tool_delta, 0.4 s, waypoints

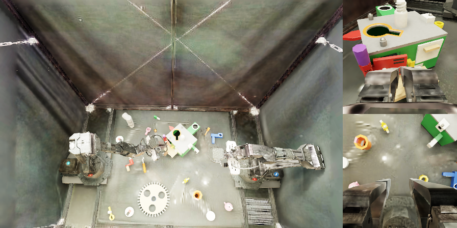R 261 974 216, -29 96 0, 2 0 100, 27. L -28 1168 361, 84 43 32, 36 0 -93, 0. Camera 1250, 1 90 44, 100 -1 0

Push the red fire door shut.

R500499500500500500501 L505498515530500487500
